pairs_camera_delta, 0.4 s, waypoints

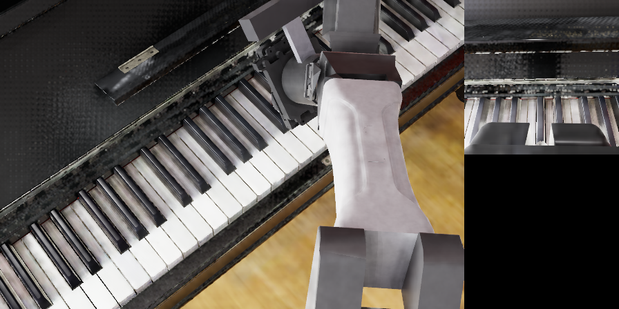R 60 -64 838, -44 -15 88, 79 -54 30, 0. Camera 751, 0 -47 -89

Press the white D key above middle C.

position x=+37 y=+14 z=-29 rotation rx=-0.4 ry=+0.8 rz=-0.6
